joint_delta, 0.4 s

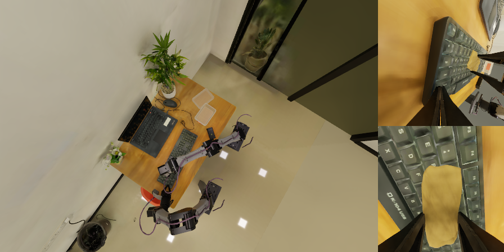R joints 52 152 138 -72 1 -24, 323 161 34, 6 5 -100, 97 -24 4, 42. L joints 38 119 61 -52 47 28, 288 318 30, 28 -71 -64, 18 -62 77, 0. Camera 259 74 1307, 8 -17 -98, -89 -46 1

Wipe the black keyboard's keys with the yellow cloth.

R481477455464514489492 L497504501493494500500
